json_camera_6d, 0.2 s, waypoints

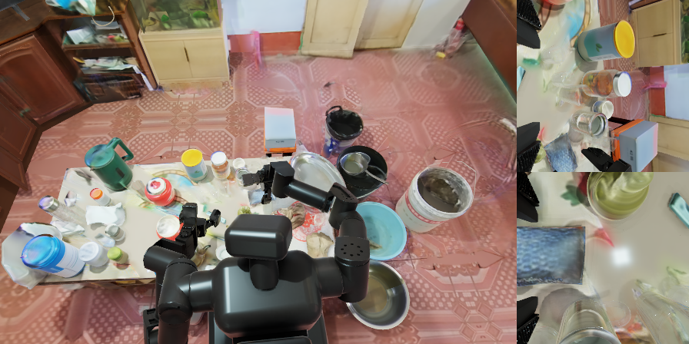R 3 106 1431, -25 46 85, -25 -88 40, 82. L -222 148 1202, 9 -42 90, 100 7 -7, 82. Camera 1335, -2 -50 -87
{"right": {"position": [0.003, 0.106, 1.431], "rotation": [-0.934, 0.112, -0.339, -0.250, -0.883, 0.398], "gripper": 0.082}, "left": {"position": [-0.222, 0.148, 1.202], "rotation": [0.031, -0.907, -0.420, 0.995, 0.066, -0.070], "gripper": 0.082}}

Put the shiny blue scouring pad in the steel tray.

{"right": {"position": [0.003, 0.123, 1.448], "rotation": [-0.934, 0.114, -0.338, -0.257, -0.873, 0.415], "gripper": 0.082}, "left": {"position": [-0.222, 0.148, 1.202], "rotation": [0.031, -0.907, -0.420, 0.995, 0.066, -0.070], "gripper": 0.082}}
